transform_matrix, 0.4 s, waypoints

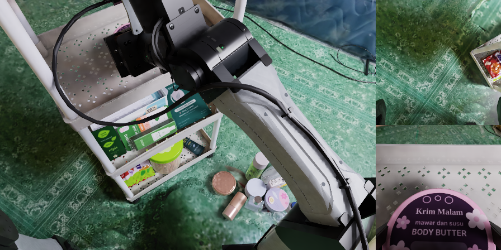R 345 44 592, 72 45 -53, 53 -85 -1, 77. L 269 395 489, 46 -1 -89, 2 -100 2, 98. Camera -35 -34 945, 49 -2 -87, -4 -100 0
right matrix: 0.455 0.528 0.717 0.345 0.269 -0.849 0.454 0.044 0.849 -0.014 -0.529 0.592; gripper: 0.077
left matrix: 0.888 0.017 0.459 0.269 0.024 -1.000 -0.009 0.395 0.458 0.019 -0.889 0.489; gripper: 0.098

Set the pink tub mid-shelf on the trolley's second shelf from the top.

right matrix: 0.448 0.509 0.735 0.345 0.254 -0.861 0.441 0.040 0.857 -0.011 -0.515 0.597; gripper: 0.073
left matrix: 0.888 0.017 0.459 0.270 0.024 -1.000 -0.009 0.395 0.459 0.019 -0.888 0.489
